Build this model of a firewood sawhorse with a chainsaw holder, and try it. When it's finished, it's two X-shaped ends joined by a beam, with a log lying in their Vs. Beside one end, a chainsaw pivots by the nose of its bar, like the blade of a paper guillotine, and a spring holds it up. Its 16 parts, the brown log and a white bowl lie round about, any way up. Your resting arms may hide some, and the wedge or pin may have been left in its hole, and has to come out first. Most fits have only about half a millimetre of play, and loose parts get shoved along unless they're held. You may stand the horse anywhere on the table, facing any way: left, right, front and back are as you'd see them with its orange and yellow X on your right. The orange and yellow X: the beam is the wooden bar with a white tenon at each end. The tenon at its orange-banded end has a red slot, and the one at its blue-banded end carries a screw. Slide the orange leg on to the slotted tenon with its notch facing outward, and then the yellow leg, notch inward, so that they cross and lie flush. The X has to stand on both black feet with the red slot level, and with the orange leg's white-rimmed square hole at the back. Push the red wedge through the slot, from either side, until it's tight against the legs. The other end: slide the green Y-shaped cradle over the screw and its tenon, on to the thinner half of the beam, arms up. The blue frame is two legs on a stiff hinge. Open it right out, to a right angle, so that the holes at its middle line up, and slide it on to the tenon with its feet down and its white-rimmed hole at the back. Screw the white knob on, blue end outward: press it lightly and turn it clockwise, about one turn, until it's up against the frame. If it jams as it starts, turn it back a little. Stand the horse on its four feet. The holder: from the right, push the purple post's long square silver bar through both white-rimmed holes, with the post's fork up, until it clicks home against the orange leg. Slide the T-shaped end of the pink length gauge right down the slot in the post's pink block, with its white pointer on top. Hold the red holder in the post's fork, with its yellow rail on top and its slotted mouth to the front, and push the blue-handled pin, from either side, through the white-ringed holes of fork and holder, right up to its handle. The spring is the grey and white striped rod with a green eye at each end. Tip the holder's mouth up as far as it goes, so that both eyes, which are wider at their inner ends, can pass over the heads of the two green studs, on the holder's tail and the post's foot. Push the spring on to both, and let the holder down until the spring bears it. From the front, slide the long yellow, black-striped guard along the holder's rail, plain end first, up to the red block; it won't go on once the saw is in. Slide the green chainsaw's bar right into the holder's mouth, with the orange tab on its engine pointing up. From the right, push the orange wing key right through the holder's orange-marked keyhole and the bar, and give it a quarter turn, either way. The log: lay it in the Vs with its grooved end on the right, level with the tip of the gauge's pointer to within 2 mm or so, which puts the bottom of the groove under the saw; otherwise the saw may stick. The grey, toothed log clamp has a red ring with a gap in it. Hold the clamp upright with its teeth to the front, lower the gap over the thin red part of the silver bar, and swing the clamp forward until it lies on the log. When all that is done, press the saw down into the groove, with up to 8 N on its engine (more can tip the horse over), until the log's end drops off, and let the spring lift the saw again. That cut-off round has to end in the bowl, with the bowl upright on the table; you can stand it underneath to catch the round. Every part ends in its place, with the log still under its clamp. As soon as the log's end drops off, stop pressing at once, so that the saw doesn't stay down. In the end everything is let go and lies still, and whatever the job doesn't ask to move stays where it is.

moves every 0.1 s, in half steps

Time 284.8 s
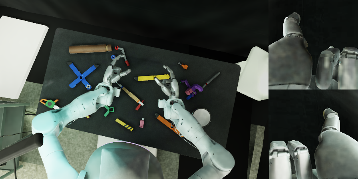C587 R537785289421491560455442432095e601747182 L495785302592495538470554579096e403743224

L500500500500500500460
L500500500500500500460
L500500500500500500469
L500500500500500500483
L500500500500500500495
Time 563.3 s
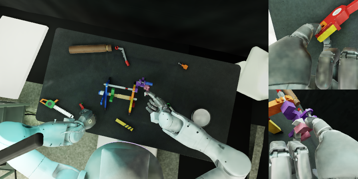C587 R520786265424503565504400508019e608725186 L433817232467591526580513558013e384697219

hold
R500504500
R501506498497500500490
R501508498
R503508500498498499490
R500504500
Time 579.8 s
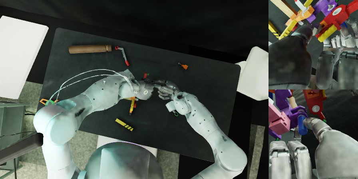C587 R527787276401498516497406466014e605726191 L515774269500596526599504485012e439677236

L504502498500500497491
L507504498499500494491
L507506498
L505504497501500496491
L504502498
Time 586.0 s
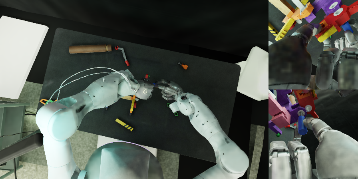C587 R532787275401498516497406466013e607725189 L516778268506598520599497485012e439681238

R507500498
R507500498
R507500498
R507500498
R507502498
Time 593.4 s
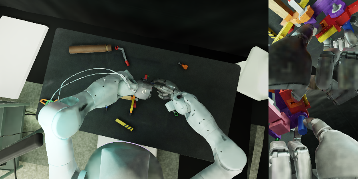C587 R526787277401498516497406465013e605726192 L516783268508598520599495486012e440684239

hold
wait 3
R497500500500500500516
R497500500500500500516
R500500500500500500509
hold
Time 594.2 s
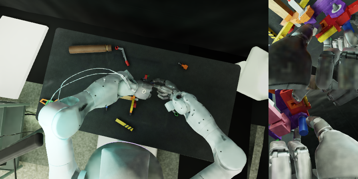C587 R526787277401498516497406466023e605725192 L516783268508598520599495486012e440684239

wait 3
R508464519
R516428538
R513408526
R503404505
R502446501
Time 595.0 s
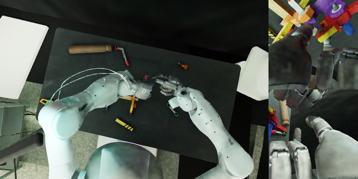C587 R528768281401498516497406466023e607719190 L516783268508598520599495486012e440684239

R502488501
hold
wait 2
R503500500501500498500e503502497
R510500500507498495500e505510491
R520500501516498490500e507518482
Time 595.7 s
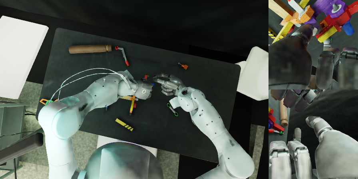C587 R529767281401500515494408461023e608720188 L516783268508598520599495486012e440684239

R532500502521498486500e510524475
R545502505525498482500e511528468
R560506505527500476500e512528463
R572508504527502470500e513526459
R580508505525504466500e511522458
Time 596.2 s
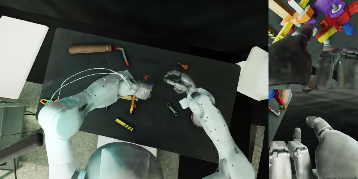C587 R545768283403520517474424440023e611727179 L516783268508598520599495486012e440684239

R584510504522504466500e510518459
R584510501519504467500e508514461
R577508500517506470500e508508465
R560506499510504478500e506504474
R535502498506502487500e504502485
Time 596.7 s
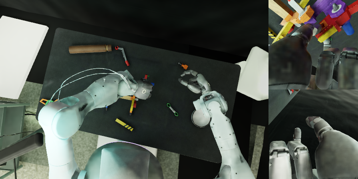C587 R564770283412541525454443432023e613729170 L516783268508598520599495486012e440684239

R514502498e501500493
hold
hold
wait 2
R496502499e500502500
R488510493501496496500e498506499
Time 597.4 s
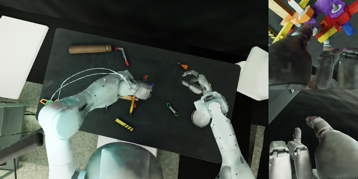C587 R565771283413543525453445431023e613730169 L516783268508598520599495486012e440684239

R477522487501492493500e496514499
R467532481500488490500e493520499
R460542473500484487500e491526498
R454548468501482486500e489532494
R452552464503482484500e488538490
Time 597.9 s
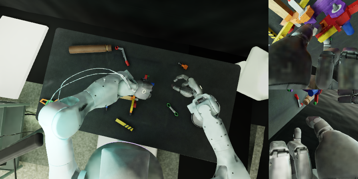C587 R555781276416553514457452424023e611737168 L516783268508598520599495486012e440684239

R453554460502482481500e486540486
R457558455503482480500e485542480
R461556453506484479500e483546473
R466554452508486478500e479546468
R476552453508486478500e479544462
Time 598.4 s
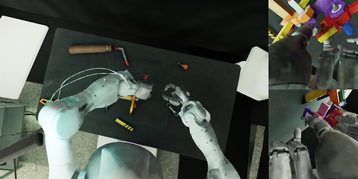C587 R545796264428569506460466415023e606749161 L516783268508598520599495486012e440684239

R486550453506490477500e477542458
R495546455507494475500e475538452
R505544455507496475500e476534447
R515540456507498475500e475528444
R525536456506502474500e475524442
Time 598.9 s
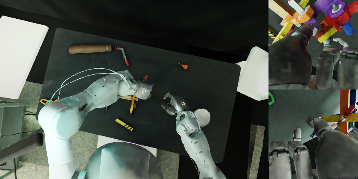C587 R547807253445583508458481411023e600757149 L516783268508598520599495486012e440684239

R533532459504504473500e475518444
R537528460504504473500e477512446
R541524461503506474500e480508448
R542520464500506477500e481504454
R536514468501504480500e483502461
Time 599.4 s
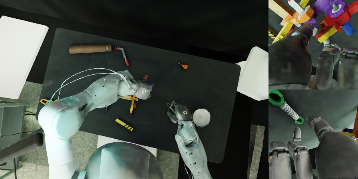C587 R558815243469594512452496413023e594760135 L516783268508598520599495486012e440684239

R531510474500504484500e487500469
R522508482499504489500e492498478
R513504490501502493500e494498488
R504500495e498500493
hold
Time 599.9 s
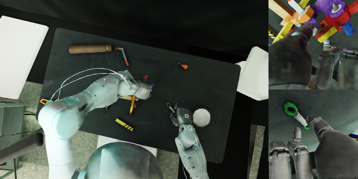C587 R563816238478597513449500414023e592760129 L516783268508598520599495486012e440684239

hold
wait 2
R502504501501500498500
R503508500504500495500
R501508498504500495500
R498508499503498497500
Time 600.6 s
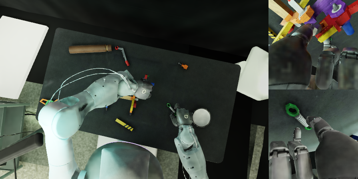C587 R563817238481597515450504414023e592760129 L516783268508598520599495486012e440684239

R500508500504498495500e489506494
R501508498e489506494
R498508499501500498496
R500508500
R500508500
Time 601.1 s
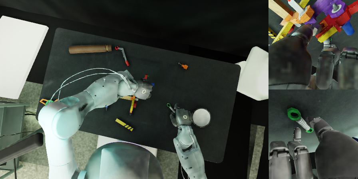C587 R563819238484597517450507413022e591761128 L516783268508598520599495486012e440684239

R500508500
R500508500
R497506500
R497504500
R500502500500500500480
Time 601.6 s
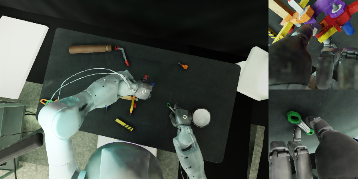C587 R563821238484597517450507413016e590761128 L516783268508598520599495486012e440684239

R500500500500500500480
R500500500500500500494
R500500500500500500494
R500500500500500500494
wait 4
R499494507500488500494
R500488513500474500494
R500492516500470500494
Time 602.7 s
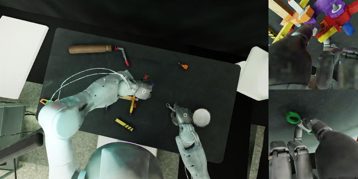C587 R563820240481597515462507408009e594759131 L516783268508598520599495486012e440684239

R500498516500472500494
R500500516500472500494e538472538
R500500516500470500494e539472541
R503498515500470500494
R500500516500472500494
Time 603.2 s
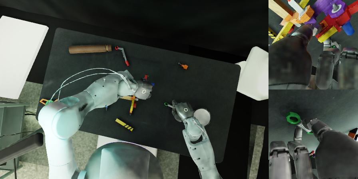C587 R562820244477597509489507401009e601755141 L516783268508598520599495486012e440684239

R500500516500472500494
R500498516500472500494e517486539
R502498517501472498494e517484542
R502498517501472498494
R501498508500484500494
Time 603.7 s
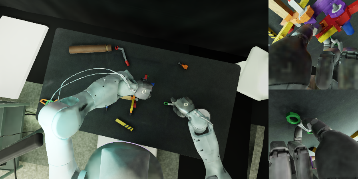C587 R562820248477597503515507401009e604753150 L516783268508598520599495486012e440684239

R500498510500486500494
R498500512500478500494e511486537
R500498510500482500494e515480535
R504500508500486500495
R499504507500486500495
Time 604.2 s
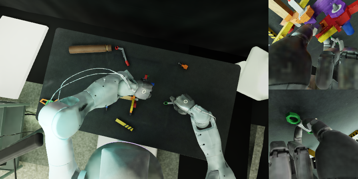C587 R562820250476597499530506405009e605751157 L516783268508598520599495486012e440684239

R499506507500488500495
R499506507500490500495e509482527
R498504506500490500495e512476527
R505500504500494500521
R502500501500500500521
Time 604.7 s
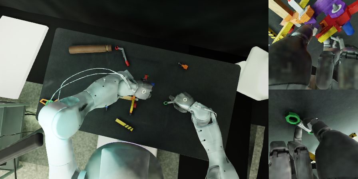C587 R562821252476597497538507408017e606749162 L516783268508598520599495486012e440684239

R500500500500500500512
hold
hold
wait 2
R500496500502506488500
R503492500503512477500
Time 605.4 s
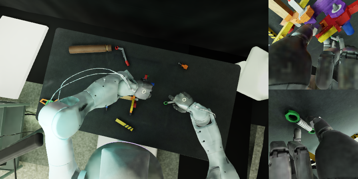C587 R562820252482598499535505407023e607748162 L516783268508598520599495486012e440684239

R506494499503514474500
R506498499503514474500e512478502
R504500498502512476500e511478506
R504498501503512474500
R504498501503512474500
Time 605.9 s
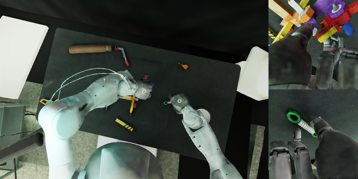C587 R564820252507600502524500403023e609744162 L516783268508598520599495486012e440684239

R503498500503512474500
R502498501504514475500
R502500501503514477500e500494523
R501500498503512474500e499492530
R503496503504512473500
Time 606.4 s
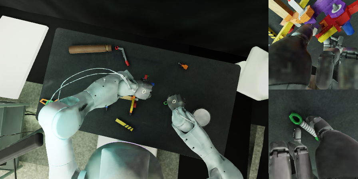C587 R565819252532595502511499401023e608745165 L516783268508598520599495486012e440684239

R499498502501506486500
hold
hold
hold
R503504500500498500496
R503506500
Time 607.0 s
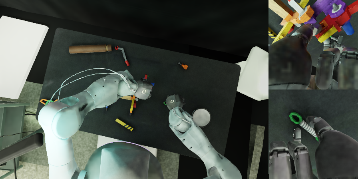C587 R565820252535593502510499401023e607746167 L516783268508598520599495486012e440684239

R501508498500496500500
R500508500e507480513
R502504501e509476518
R503500503500500500480
R500500500500500500480
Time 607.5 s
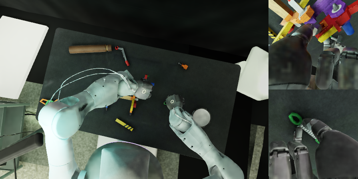C587 R565821252535593503512499401008e608743169 L516783268508598520599495486012e440684239

R500500500500500500495
R500500500500500500495
R500500500500500500495
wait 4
L500500500500500500508
hold
L500496503
L502490504501500498500
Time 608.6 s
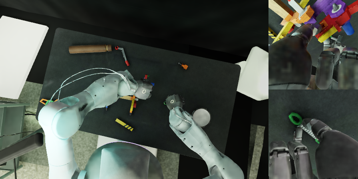C587 R565821252535593503512499401008e608743169 L516783268508598520599495485012e440684239

L502488504
L502488507
L501488508503500500500
L501488508
L501492506
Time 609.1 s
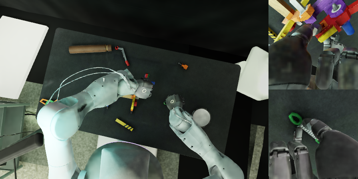C587 R565821252535593503512499401008e608743169 L516780269509597522599495485012e440682239

L500498503
hold
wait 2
L499498502500498500505
hold
hold
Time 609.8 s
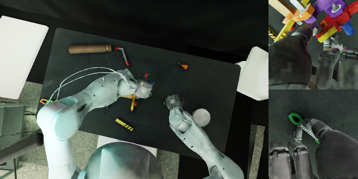C587 R565821252535593503512499401008e608743169 L516780270508597522599495486012e439682239

hold
hold
L502500501500500500507
hold
hold
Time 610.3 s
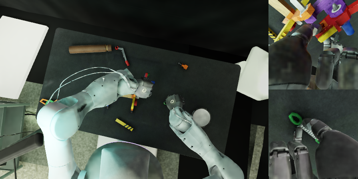C587 R565821252535593503512499401008e608743169 L516780270508597522599495486012e439682239

hold
hold
L500500500500500500514
hold
L500500500500500500493
L498500499500500500488
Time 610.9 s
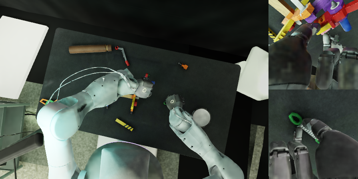C587 R565821252535593503512499401008e608743169 L516780270508597522599495486011e439682239

hold
hold
hold
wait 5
R495470506497500510495 L508472506494490495500
R489442514492502522495 L515442510488478490500
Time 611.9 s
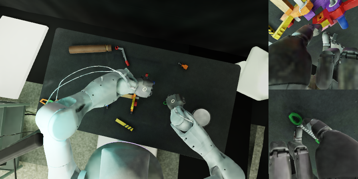C587 R564818252532595502512497401008e609742169 L517777270509598520599493490008e438681238

R491460518494504521495 L514452511486476492518
R489486514493502518495 L512474510488480493518
R487494513492502519495 L511480509489482491508
R487494516492502519495 L512480510488480493500
R487496516491502521495 L512480510488478493500
